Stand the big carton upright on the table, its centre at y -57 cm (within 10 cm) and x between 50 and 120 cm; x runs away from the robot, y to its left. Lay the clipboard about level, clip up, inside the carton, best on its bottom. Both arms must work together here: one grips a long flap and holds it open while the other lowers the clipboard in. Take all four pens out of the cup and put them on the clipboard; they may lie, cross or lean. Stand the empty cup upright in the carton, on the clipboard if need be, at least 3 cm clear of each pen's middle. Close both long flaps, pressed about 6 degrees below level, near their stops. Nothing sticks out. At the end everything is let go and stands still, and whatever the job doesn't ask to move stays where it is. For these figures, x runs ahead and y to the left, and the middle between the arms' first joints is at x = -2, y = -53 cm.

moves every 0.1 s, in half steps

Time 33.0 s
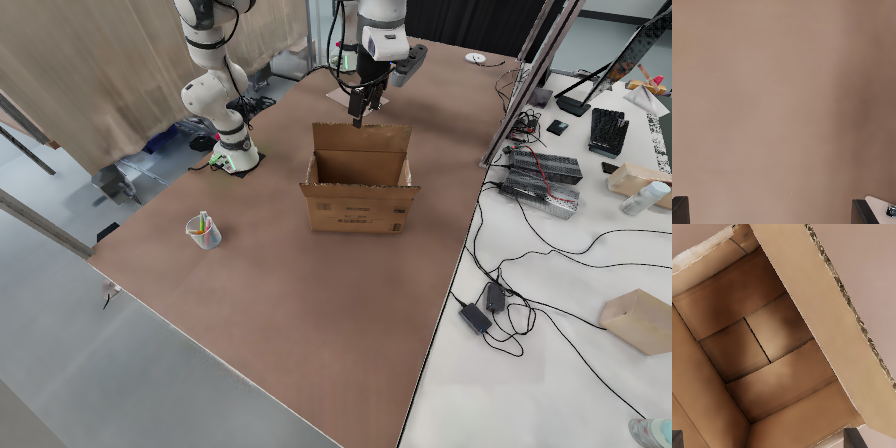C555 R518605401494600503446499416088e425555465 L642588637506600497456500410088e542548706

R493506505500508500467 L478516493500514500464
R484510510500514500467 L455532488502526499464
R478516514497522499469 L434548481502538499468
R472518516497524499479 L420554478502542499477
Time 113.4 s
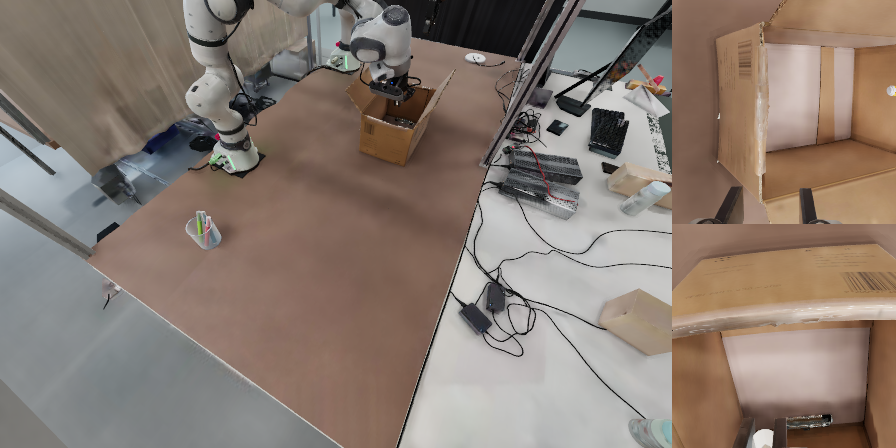C555 R562649499522591535417499555014e432555480 L598620584475585454459448425034e535547704

R558522568498508501490
R558532568498508501490
R557540565498506501490
R555556559498506501490
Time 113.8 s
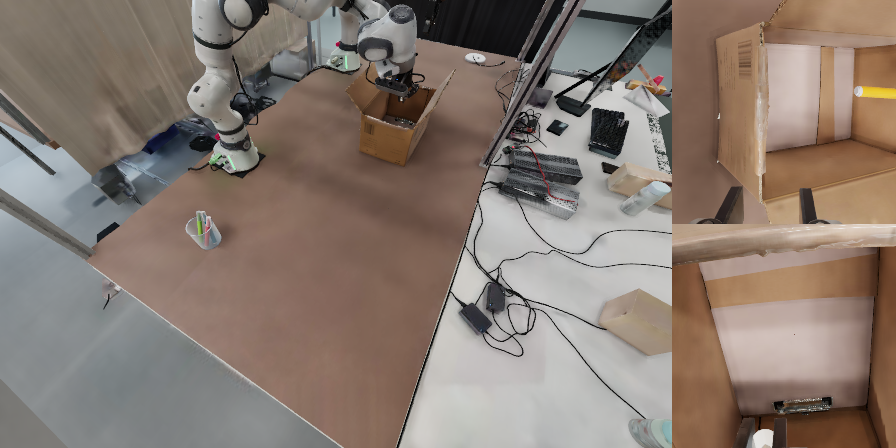C555 R568653510522591535417499555014e438559482 L598620584475585454459448425034e535547704

R553566553498506501490
R548572546497508499490
R543582538497508499490
R536588530497508499490
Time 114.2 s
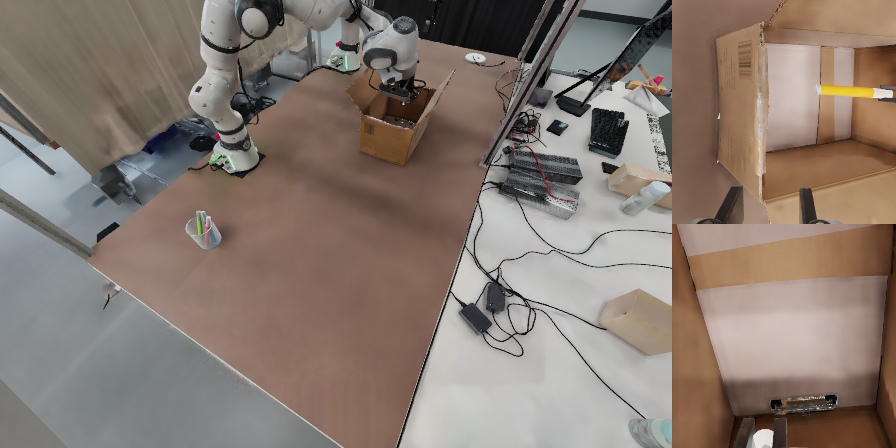C555 R573663519522591535417499555014e446565483 L598620584475585454459448425034e535547704

R531590523498508501490
R529592517497506499490
R528594513496506499490
R527592511496506499490
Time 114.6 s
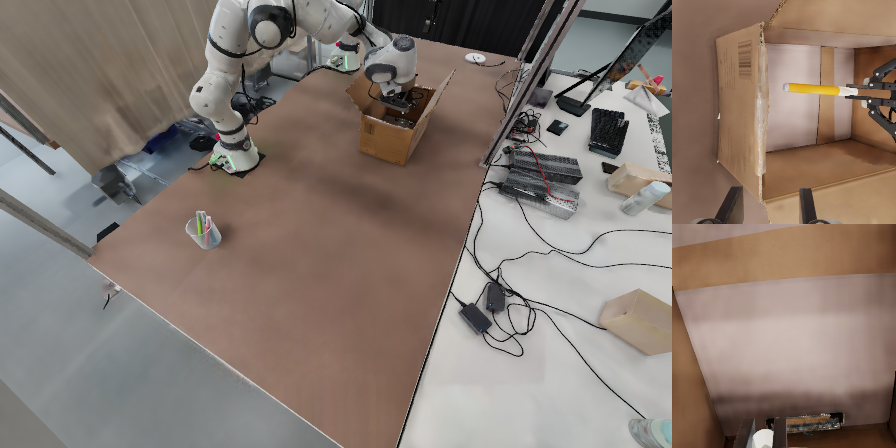C555 R576677523522591535417498555014e452571484 L598620584475585454459448425034e535547704

R524594508496506499490
R521590505497506499490
R519582500497506499490
R516570497497506499490
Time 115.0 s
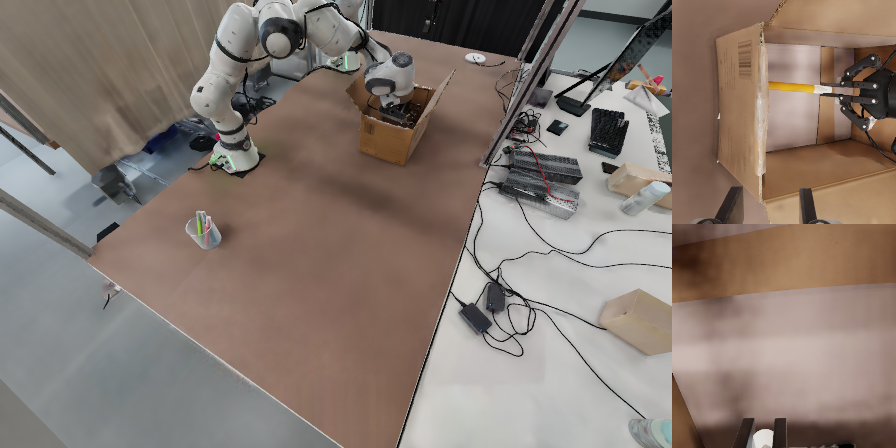C555 R577690525522591535417498556014e458577485 L598620584475585454459448425034e535547704

R514556493497504497490
R514544493497504497490
R512534492
R510528492
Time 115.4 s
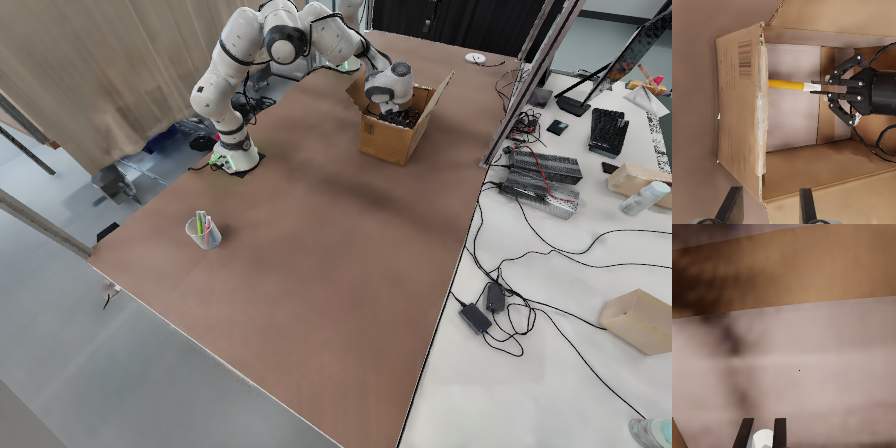C555 R577697525522591535418498557014e460581484 L598620584475585454459448425034e535547704

R510526492
R507522491
R507522491
R508520493
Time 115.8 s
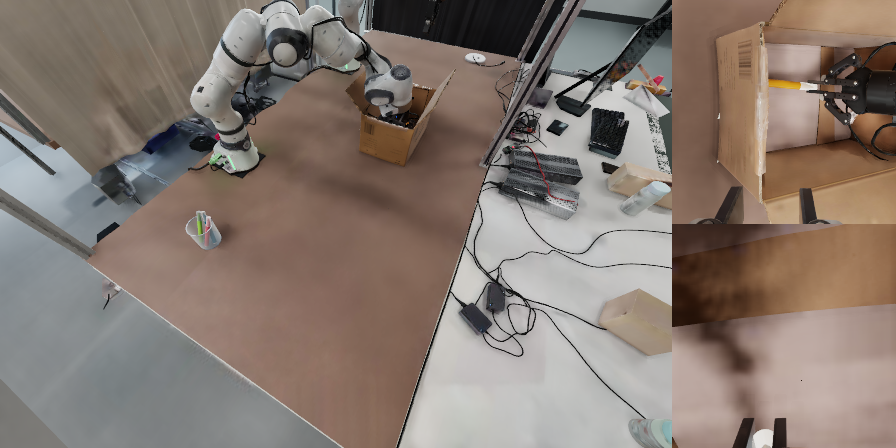C555 R577699525522591535418498557014e461583484 L598620584475585454459448425034e535547704

R508522493
R508516493
R508512493
R508508493
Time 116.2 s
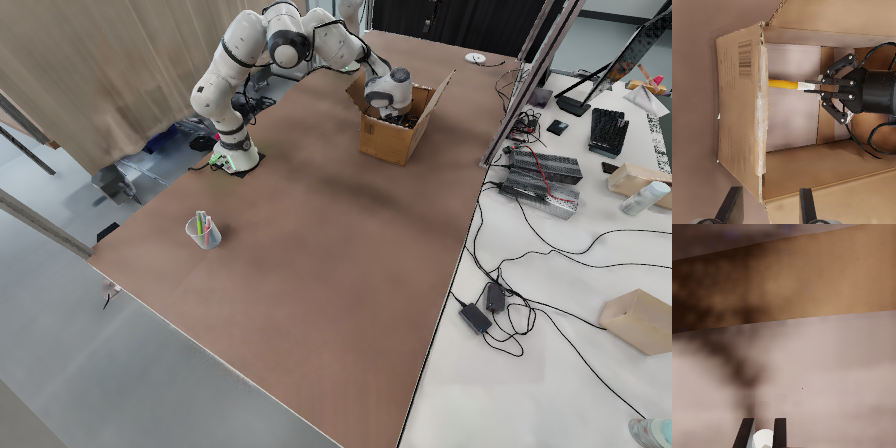C555 R577701525522591535418498557014e462584484 L598620584475585454459448425034e535547704

R508504493
R508504493
R506504494
R502504495
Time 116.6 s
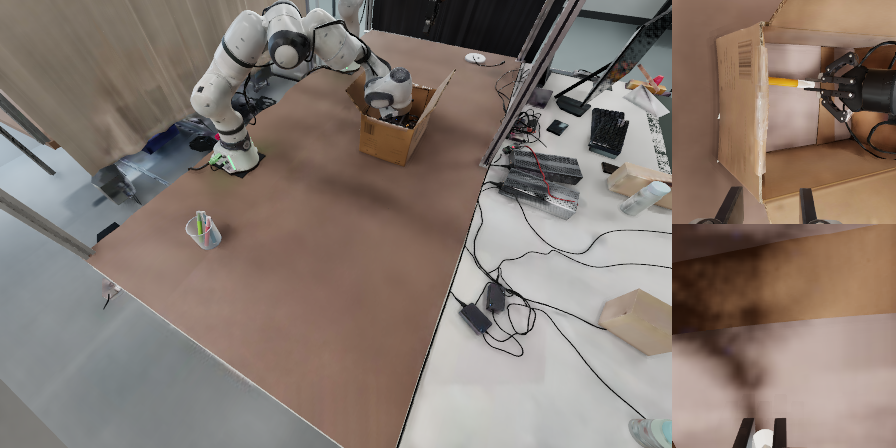C555 R578702524523591534418499557014e462584485 L598620584475585454459448425034e535547704

hold
hold
hold
hold
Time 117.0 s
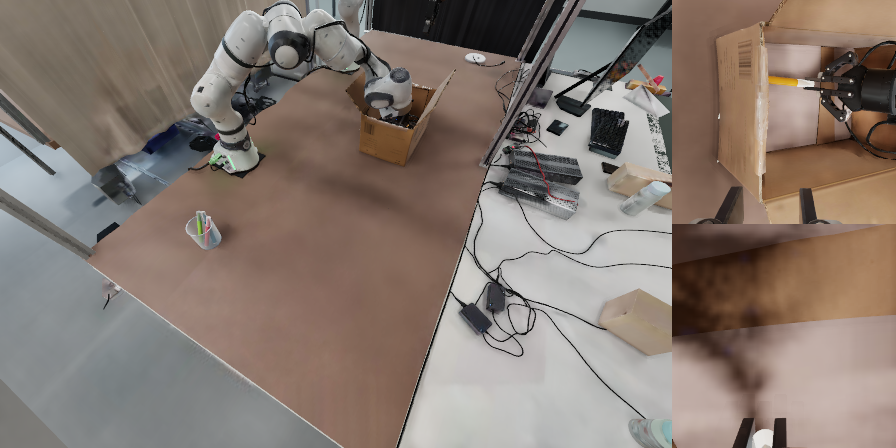C555 R579702524524591534418500558014e462584485 L598620584475585454459448425034e535547704

hold
R500498500500500500519
R499500498500500500519
R499500498500500500519
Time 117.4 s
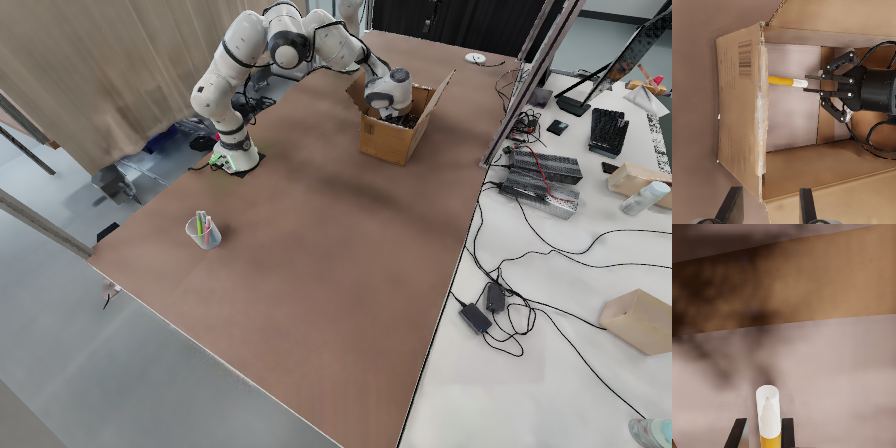C555 R579702524524591534418500558027e462584485 L598620584475585454459448425034e535547704

R499500498500500500510
R499500498
R499500498
R499500498
R499500498
R499500498
R499500498
R499500498
R499500498
R499454498
R500410500
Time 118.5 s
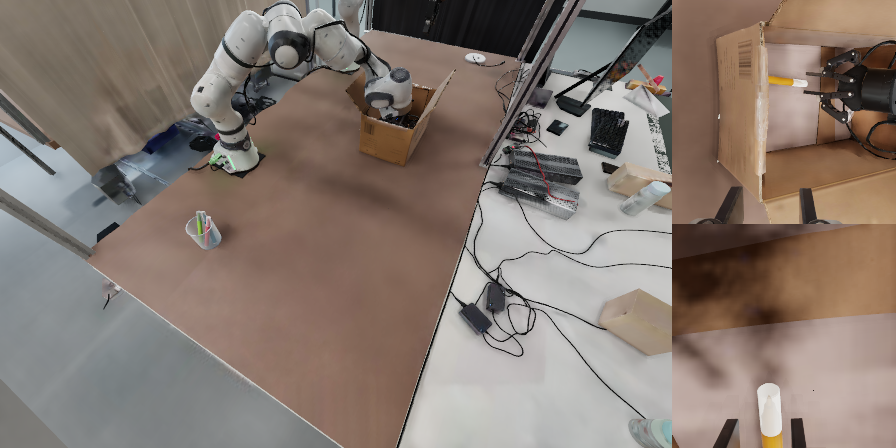C555 R579701524524591534419500558033e462583485 L598620584475585454459448425034e535547704

R497368499
R488342502
R480332505
R476334504500498506500
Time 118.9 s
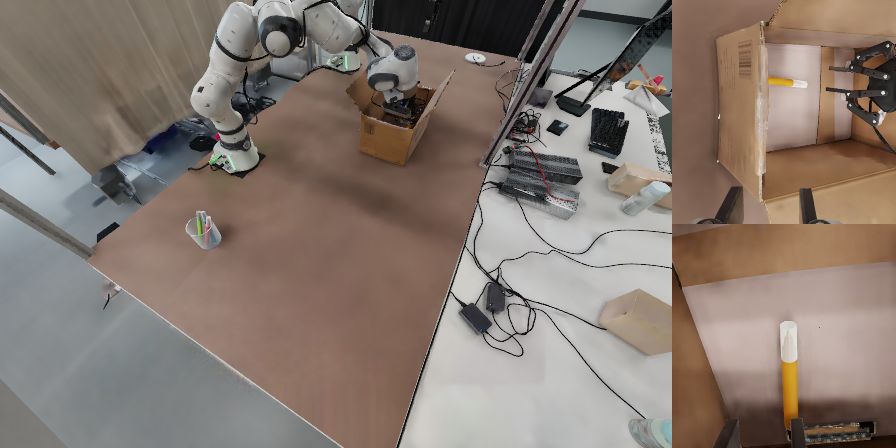C555 R581680523526591533419502559033e456575485 L598620584475585454459448425034e535547704

R476340504500498506500
R478346504500498506500
R475350496
R473354489
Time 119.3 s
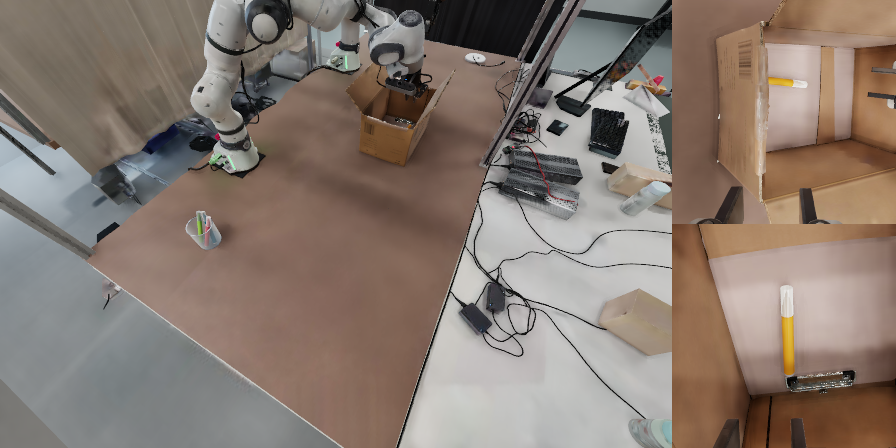C555 R581660523525591533419501559033e449568486 L598620584475585454459448425034e535547704

R459366463
R450378442
R442412427
R436440421
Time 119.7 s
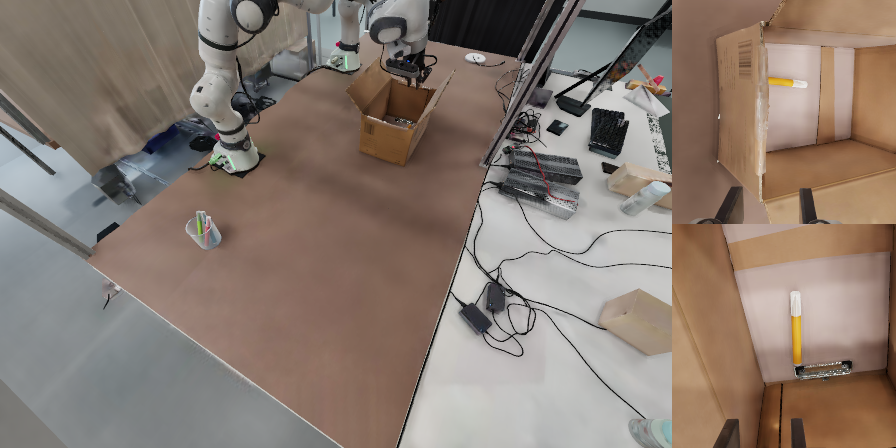C555 R577640513525592531420502560033e442561484 L598620584475585454459448425034e535547704

R433464426503494503500
R428484428503494503500
R425492431505492502500
R423496432505492502500
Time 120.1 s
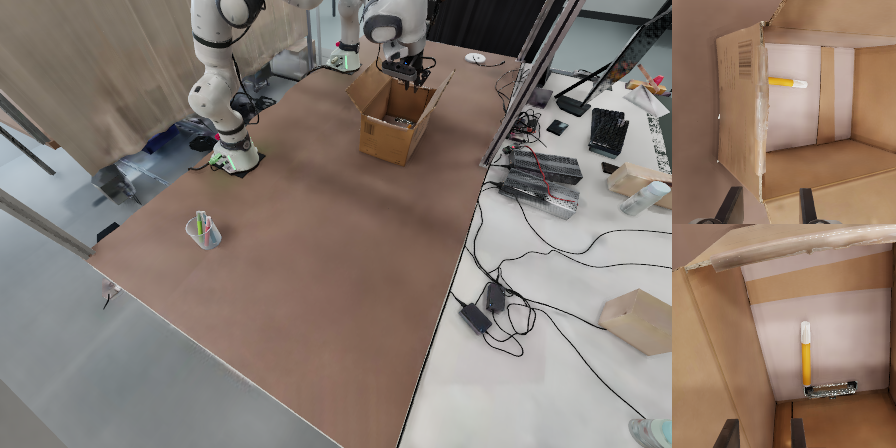C555 R572637501525592531420502560033e437558482 L598620584475585454459448425034e535547704

R423496432505492502500
R422494430504492501500
R423494434504492501500
R423494434504492501500
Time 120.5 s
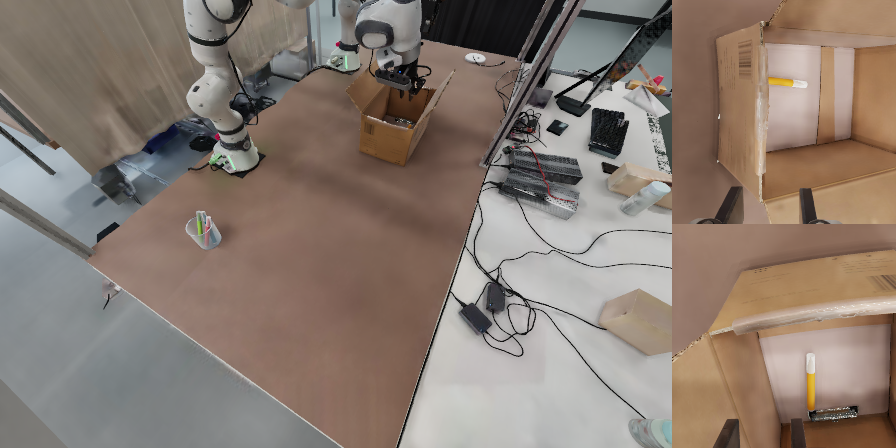C555 R565637486525592531420501560033e430554480 L598620584475585454459448425034e535547704

R424494436504494501500
R425494438504494501500
R423492438504492501500
R422492441504490501500
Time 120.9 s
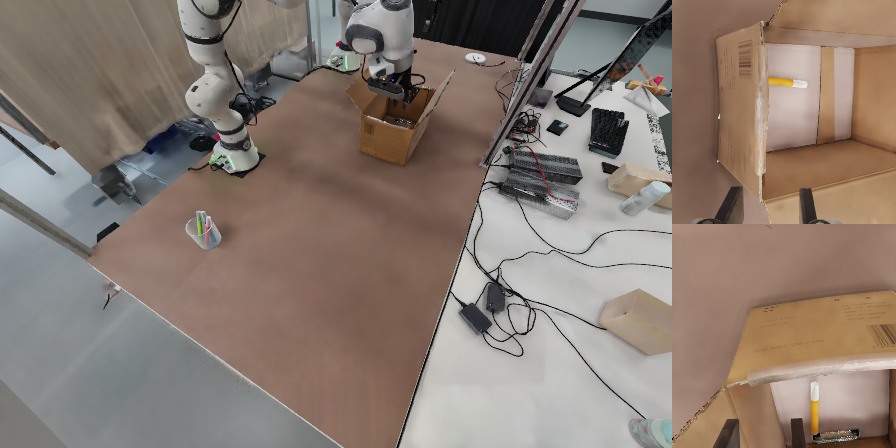C555 R557637472524592530420501560033e425552478 L598620584475585454459448425034e535547704

R420492443504490501500
R419492446504490501500
R417492447504490501500
R416492449502490499500
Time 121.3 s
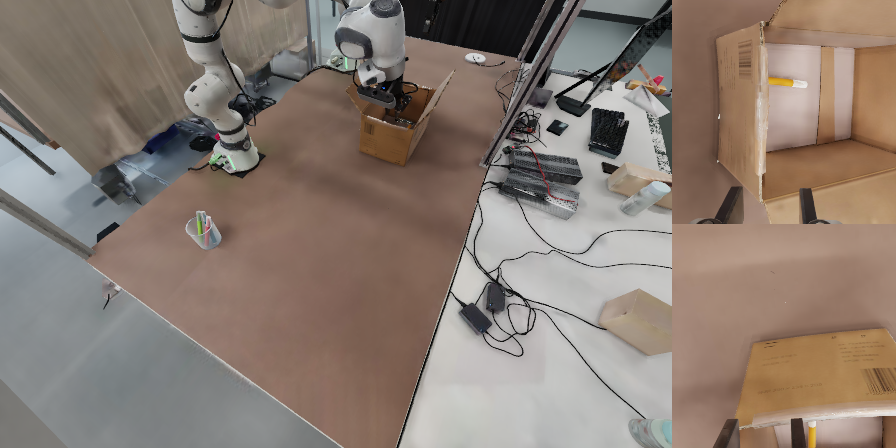C555 R548637460523593530419501559033e421550477 L598620584475585454459448425034e535547704

R413492452502490499500
R412492457502488499500
R411494459502488499500
R408494461502486499500
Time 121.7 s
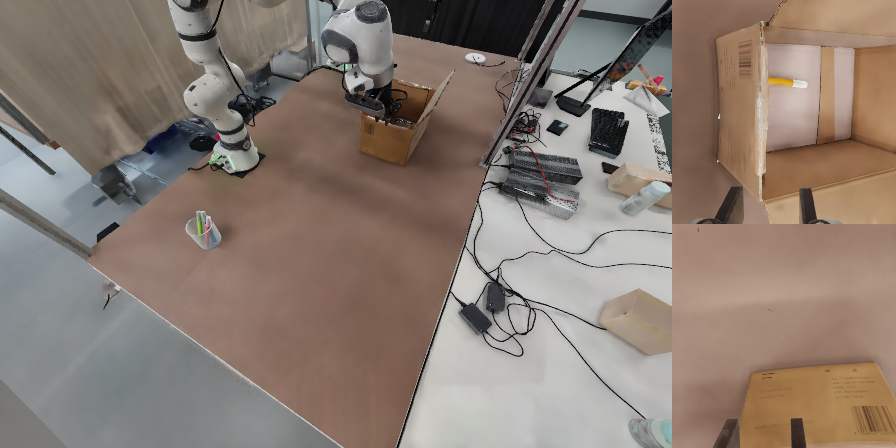C555 R538637449522593529418501557033e415548477 L598620584475585454459448425034e535547704

R406494461500486500500
R406494461500486500500
R403494465497486499500
R401494465496484499500
